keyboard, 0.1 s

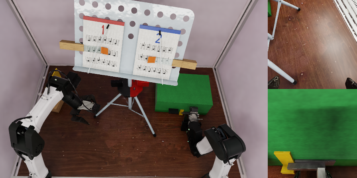R 328 1084 493, 7 38 92, 100 -3 -6, 33. L -193 907 418, 60 76 -23, -35 -1 -94, 94. Camera 1113, 1 85 53, 100 -1 0

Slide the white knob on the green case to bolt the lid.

R> a3 x1
